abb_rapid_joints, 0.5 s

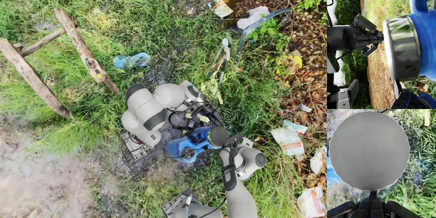R joints 60 -19 -40 -153 12 142 -64, 375 -70 402, -5 35 -93, 96 -23 -14, 0. L joints 14 -6 -13 -154 -94 108 -120, 429 59 462, 23 -94 -25, 0 26 -97, 65. Camera -28 3 1780, 15 24 -96, 85 -53 0
T_ROB_R: MoveAbsJ [60.1,-19.5,-40.2,-152.7,12.1,141.7,-63.8], vmax, fine, tool0;
T_ROB_R: g_MoveTo 0.4;
T_ROB_L: MoveAbsJ [14.3,-6.0,-12.6,-154.1,-93.6,107.9,-120.0], vmax, fine, tool0;
T_ROB_L: g_MoveTo 64.8;

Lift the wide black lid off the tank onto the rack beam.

T_ROB_R: MoveAbsJ [58.9,-22.3,-37.5,-151.1,10.5,139.1,-59.7], vmax, fine, tool0;
T_ROB_R: g_MoveTo 0.0;
T_ROB_L: MoveAbsJ [12.7,-7.1,-14.1,-154.8,-93.8,107.5,-123.0], vmax, fine, tool0;
T_ROB_L: g_MoveTo 65.0;
